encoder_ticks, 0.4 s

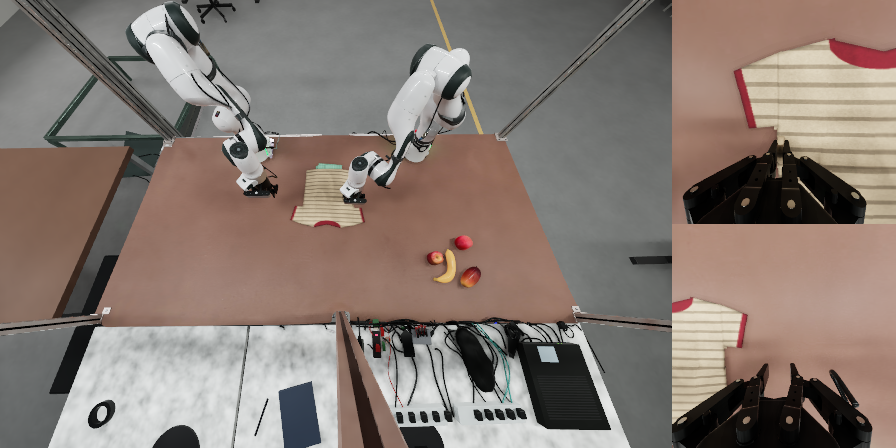R joints 72 -16 -53 -155 -21 144 37, 366 -369 123, 0 0 -100, 2 -100 0, 38. L joints -52 26 1 -125 0 151 -48, 357 96 20, 0 0 -100, -5 -100 0, 12. Camera 877 -12 1040, -35 1 -94, 1 100 0
2871,1864,1445,286,1814,3682,2471,38,1451,2340,2063,628,2047,3762,1499,12

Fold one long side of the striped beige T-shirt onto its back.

2871,1864,1445,286,1814,3682,2471,38,1443,2306,2064,647,2053,3699,1483,0
